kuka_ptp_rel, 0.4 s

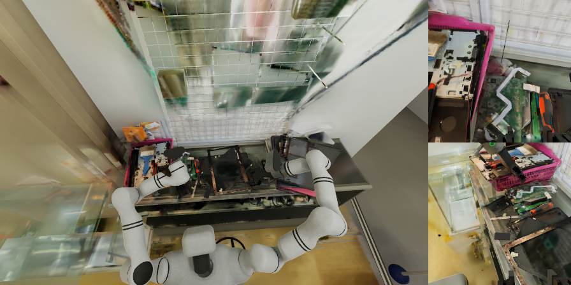R joints -95 -14 -1 -63 -1 -90 99, 338 -239 233, 22 65 -73, 95 -32 0, 48. L joints -101 -68 130 77 102 96 -255, 481 102 150, 55 9 -83, 17 -98 0, 47. Camera -52 -54 1022, 62 -3 -78, -8 -100 -3

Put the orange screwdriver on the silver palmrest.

R: GRIP(48.1)
L: PTP_REL {A1 -4.34, A2 -8.23, A3 3.56, A4 -4.71, A5 4.90, A6 -2.02, A7 -4.49}
L: GRIP(45.6)
